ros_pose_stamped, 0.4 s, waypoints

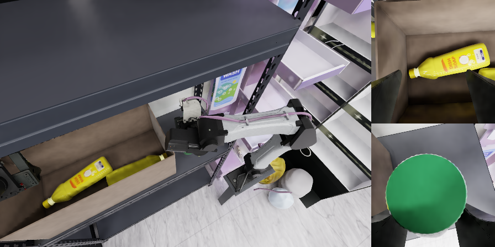R 230 -198 210, 84 -20 -50, -23 -97 1, 53. L 274 336 290, 81 -3 -58, -4 -100 -1, 87. Camera -86 -22 800, 48 -26 -84, -47 -88 0
right_pose: {position: {x: 0.2299, y: -0.1975, z: 0.2097}, orientation: {x: 0.862, y: -0.099, z: 0.494, w: 0.060}}
right_gripper: {position: 0.0532}
left_pose: {position: {x: 0.2737, y: 0.3355, z: 0.2896}, orientation: {x: 0.889, y: -0.021, z: 0.458, w: 0.005}}
left_gripper: {position: 0.0870}

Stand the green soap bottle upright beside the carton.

right_pose: {position: {x: 0.2393, y: -0.2073, z: 0.1921}, orientation: {x: 0.838, y: -0.128, z: 0.525, w: 0.073}}
right_gripper: {position: 0.0126}
left_pose: {position: {x: 0.2737, y: 0.3355, z: 0.2896}, orientation: {x: 0.888, y: -0.021, z: 0.459, w: 0.005}}
